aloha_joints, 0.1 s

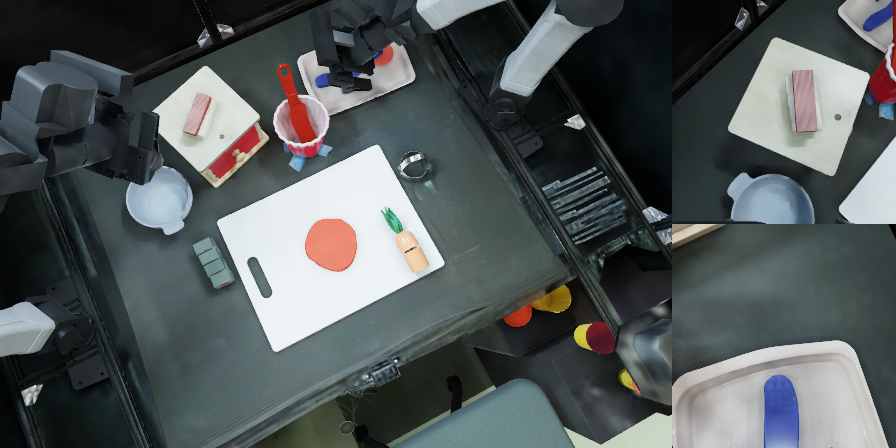R joints -53 89 41 -8 -11 -27, 226 -218 19, 26 52 -81, 95 -30 11, 67. L joints 33 80 79 -57 -8 -12, 158 185 211, 37 -41 -83, -75 -67 0, 74. Camera -194 26 852, 18 -10 -98, -47 -88 0
[0.570, 1.390, 1.376, -0.987, -0.139, -0.207, 1.00, -0.920, 1.550, 0.713, -0.137, -0.194, -0.467, 0.91]

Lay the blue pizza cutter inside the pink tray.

[0.570, 1.390, 1.376, -0.987, -0.139, -0.207, 1.00, -0.923, 1.542, 0.713, -0.133, -0.210, -0.471, 0.99]
